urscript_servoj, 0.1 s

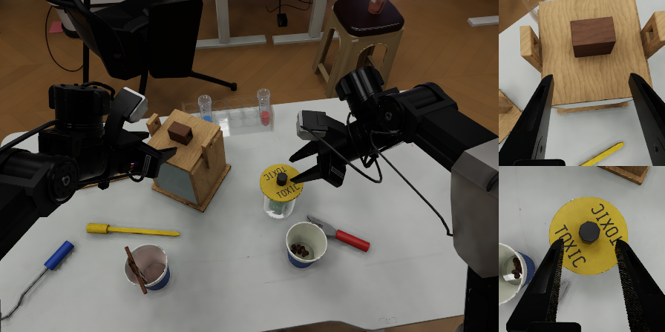R joints 13 125 -110 55 38 -59, 396 -129 158, 13 70 -70, 98 -18 0, 42. L joints -19 117 -99 23 -15 15, 465 119 198, 62 -50 -60, -64 -77 -2, 60. Camera 74 13 688, 54 -9 -84, -16 -99 0
servoj([0.2350, 2.1785, -1.9271, 0.9634, 0.6682, -1.0272]) # right
rq_move(143) # right
servoj([-0.3240, 2.0490, -1.7276, 0.3947, -0.2594, 0.2539]) # left
rq_move(92) # left

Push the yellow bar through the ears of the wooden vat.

rq_move(142) # right
servoj([-0.2691, 2.0301, -1.8042, 0.5333, -0.3120, 0.3729]) # left
rq_move(142) # left
